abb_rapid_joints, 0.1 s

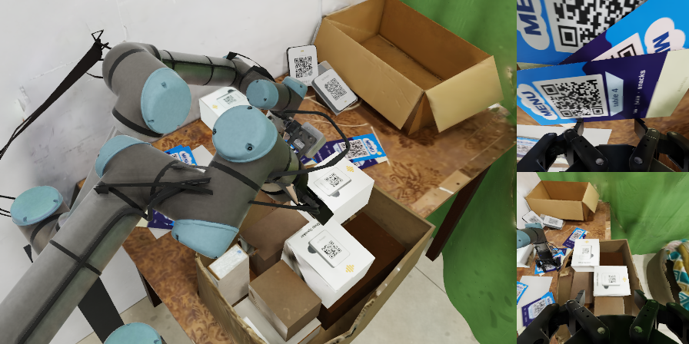R joints -71 -55 -111 -77 83 -164, 379 -269 431, 47 2 -88, 2 -100 -1, 88. L joints -87 -133 -79 -94 89 -181, 552 114 10, -59 -5 -81, 9 -100 0, 88. Camera -18 -615 1126, 41 50 -76, 77 -63 0
T_ROB_R: MoveAbsJ [-71.4,-54.5,-111.0,-77.4,82.8,-164.3], vmax, fine, tool0;
T_ROB_R: g_MoveTo 87.6;
T_ROB_L: MoveAbsJ [-86.6,-132.6,-79.2,-94.2,89.0,-181.3], vmax, fine, tool0;
T_ROB_L: g_MoveTo 87.6;

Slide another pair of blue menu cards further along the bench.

T_ROB_L: MoveAbsJ [-86.7,-134.9,-75.4,-96.0,89.0,-181.4], vmax, fine, tool0;
